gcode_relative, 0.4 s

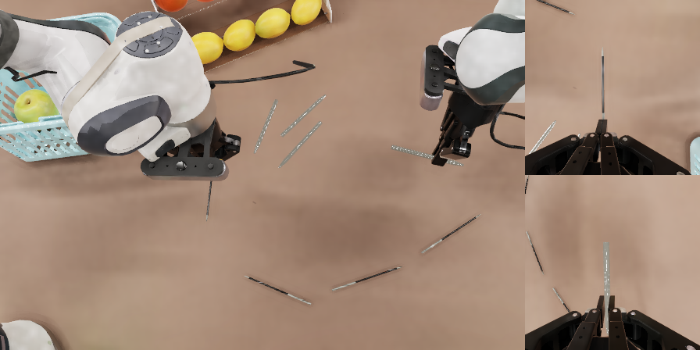R 387 -186 71, -26 22 -94, 95 -12 -29, 8. L 352 210 100, 2 2 -100, -1 100 2, 2. Camera 7 -2 851, 39 14 -91, 8 -99 -12

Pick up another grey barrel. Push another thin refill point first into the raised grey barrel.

T1 G91 G1 X-15.1 Y25.5 Z19.6 A17.2 B6.9 C11.4 S0.0
T2 G91 G1 X-9.4 Y-29.5 Z51.8 A1.4 B-7.5 C18.9 S1.6
